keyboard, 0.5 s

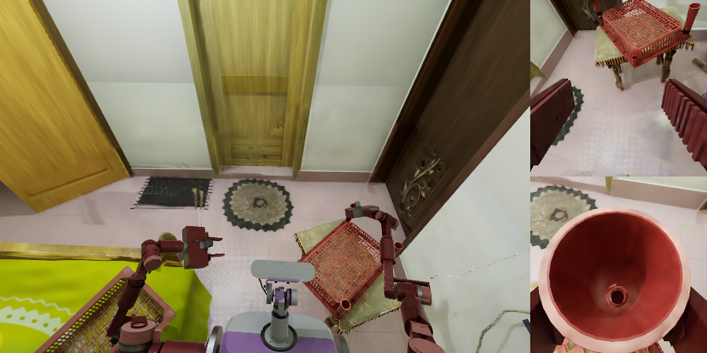R 547 1240 910, -11 73 67, 99 -1 17, 38. L -188 999 526, 75 58 30, 22 21 -95, 62. Camera 1427, 1 72 69, 100 -1 0

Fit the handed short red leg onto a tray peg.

R> f9 x38
